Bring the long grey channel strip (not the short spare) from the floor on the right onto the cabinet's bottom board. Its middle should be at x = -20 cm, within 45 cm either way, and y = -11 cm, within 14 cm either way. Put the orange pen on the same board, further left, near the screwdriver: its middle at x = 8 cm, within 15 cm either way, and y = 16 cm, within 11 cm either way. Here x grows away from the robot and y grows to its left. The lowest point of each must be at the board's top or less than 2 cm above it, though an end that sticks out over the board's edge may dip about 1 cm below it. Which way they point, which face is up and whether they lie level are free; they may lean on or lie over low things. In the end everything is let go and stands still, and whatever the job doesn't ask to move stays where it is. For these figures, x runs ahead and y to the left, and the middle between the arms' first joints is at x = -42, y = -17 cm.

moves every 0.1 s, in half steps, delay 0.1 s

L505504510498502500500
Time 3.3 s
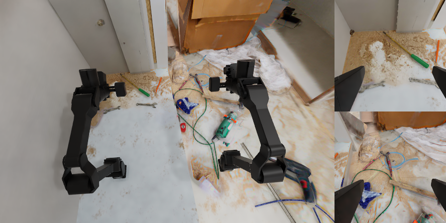C562 R565645370495565576600500507086 L426647364496566575600499507086

L511506519496504500500
L526514541492506500500
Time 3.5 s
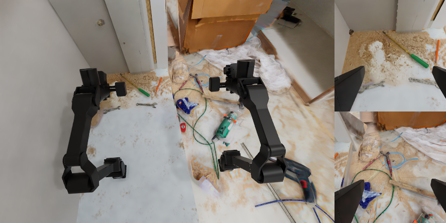C562 R565645370495565576600500507086 L427648366496567574600499506086

L537522558490510499500
L556540577486514499500
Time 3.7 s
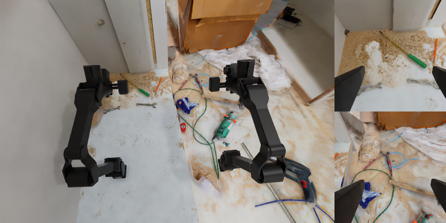C562 R565645370495565576600500507086 L430649370498569572600499503086

L567552588484516499500
L581564588482518501493
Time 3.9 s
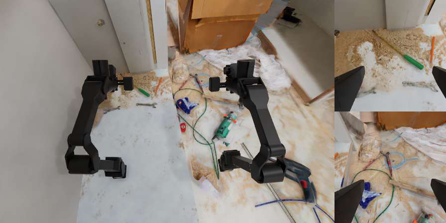C562 R565645370495565576600500507086 L436654378502573568600499498086

L584570585482516501493
L588580577484516503487
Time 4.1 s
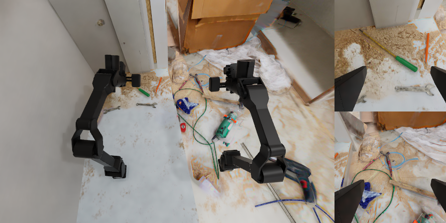C562 R565645370495565576600500507086 L446663389507578562600499490076

L590584569484516503492
L591590557484516503485
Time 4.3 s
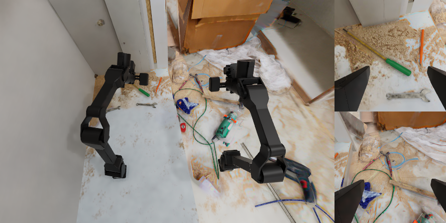C562 R565645370495565576600500507086 L455673395509582556599499485064

L590592549486514503494
L580586536488512503490
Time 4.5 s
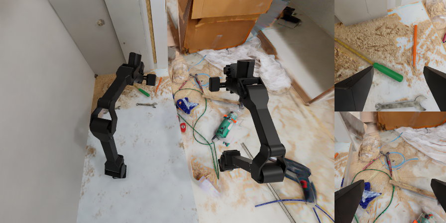C562 R565645370495565576600500507086 L462680399511585552598499481058

L571580528488512503500
L555564517490510503495
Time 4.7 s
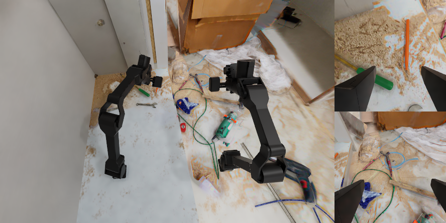C562 R565645370495565576600500507086 L471691403512587547597500476050

L543550512494508502500
L530534508
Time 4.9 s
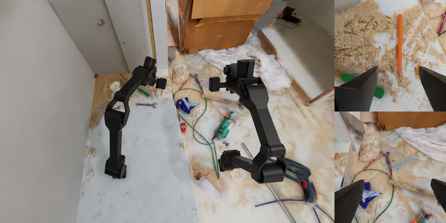C562 R565645370495565576600500507086 L476696404512589544596500473051

L520522505498502500500
L508508502
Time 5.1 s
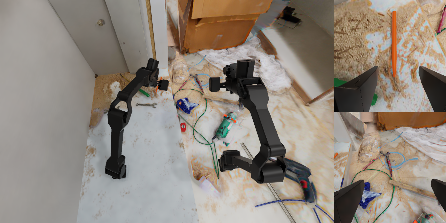C562 R565645370495565576600500507086 L478699404513589544596500472051

hold
hold
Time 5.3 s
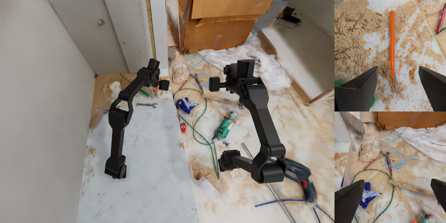C562 R565645370495565576600500507086 L478699404513589543596500472051

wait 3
L500506508
L499516514
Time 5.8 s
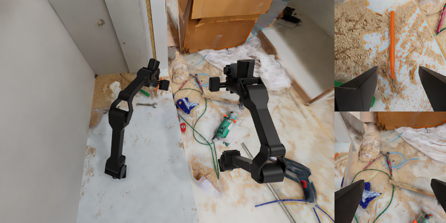C562 R565645370495565576600500507086 L478699404513589543596500472051

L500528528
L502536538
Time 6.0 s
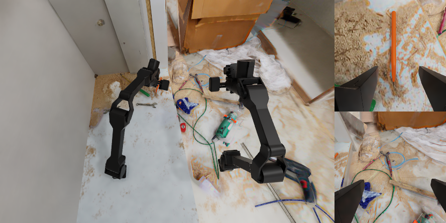C562 R565645370495565576600500507086 L478701406512589543596500473051

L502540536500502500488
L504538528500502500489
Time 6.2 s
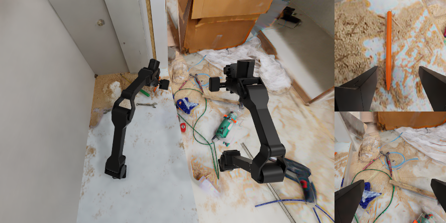C562 R565645370495565576600500507086 L478705410512589543596500473047

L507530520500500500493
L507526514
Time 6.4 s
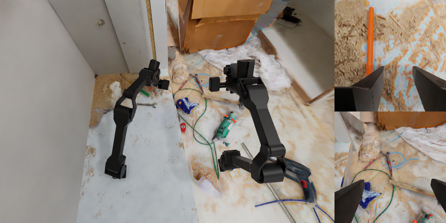C562 R565645370495565576600500507086 L478709412512589543596500473038

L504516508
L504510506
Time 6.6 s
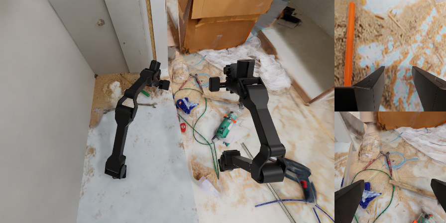C562 R565645370495565576600500507086 L479712413512590543596500472034

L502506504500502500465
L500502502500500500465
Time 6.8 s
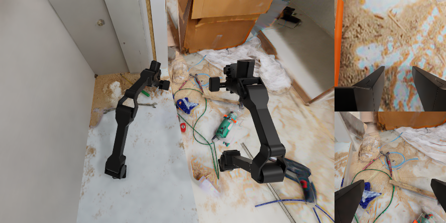C562 R565645370495565576600500507086 L479712414512589543596500472028

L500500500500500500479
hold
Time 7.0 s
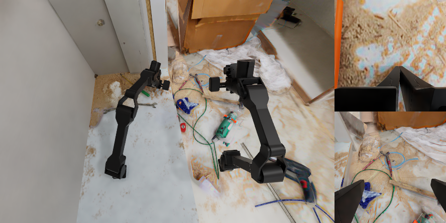C562 R565645370495565576600500507086 L479713414512589543596500472000

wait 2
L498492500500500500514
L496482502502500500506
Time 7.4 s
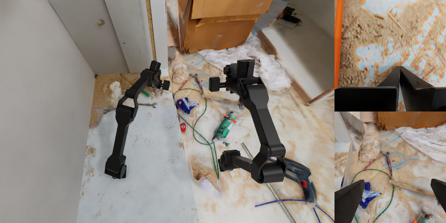C562 R565645370495565576600500507086 L479713414512590543596500472001

L480464507502500500527
L461452514504500498519
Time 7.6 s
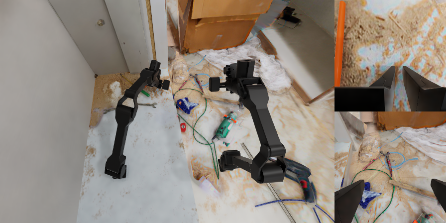C562 R565645370495565576600500507086 L478710414512589543596500473010

L439456521504500498537
L426468526504500498517
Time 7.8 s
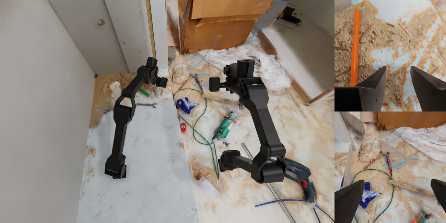C562 R565645370495565576600500507086 L474706416513589544596500473034

L433480522504500500509
L443490519
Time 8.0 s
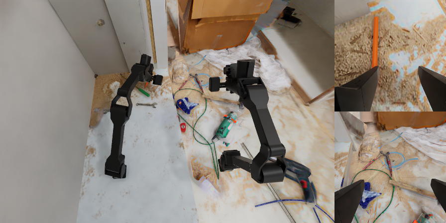C562 R565645370495565576600500507086 L464703419513588546596499473048

L465498512
L479500509502500498500
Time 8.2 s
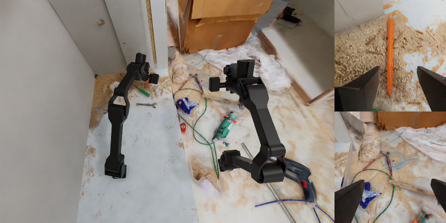C562 R565645370495565576600500507086 L461702420513588546596500473047

L490500503
hold
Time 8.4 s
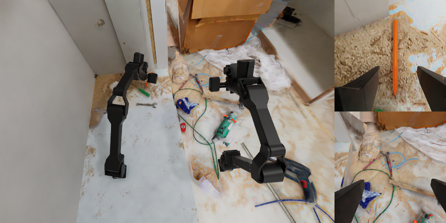C562 R565645370495565576600500507086 L459703421514587547596499473047

hold
hold
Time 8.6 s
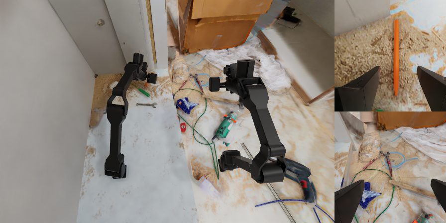C562 R565645370495565576600500507086 L459703421514587547596499474047

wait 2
L504506504
L504516508
L503530514500502500494
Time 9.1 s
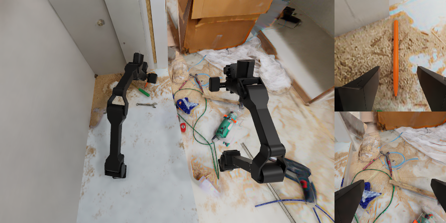C562 R565645370495565576600500507086 L459703421514587547596499473047

L503538516500504500494
L501536514500502500493
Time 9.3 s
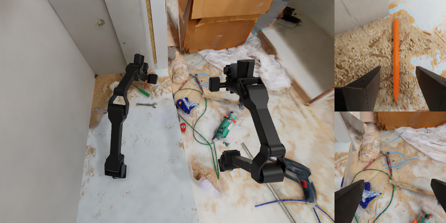C562 R565645370495565576600500507086 L460706423514587547596499472041

L503528512
L502518508
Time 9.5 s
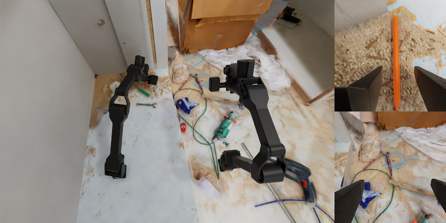C562 R565645370495565576600500507086 L460711424515587547596499471034

L500512506
L498506504500500500465
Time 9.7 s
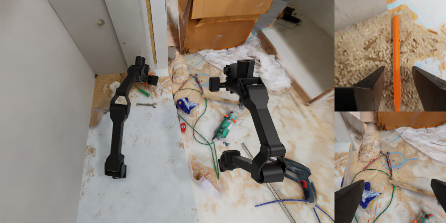C562 R565645370495565576600500507086 L461712424515587547596499471034

L498504502498500500465
L500502502500500500479
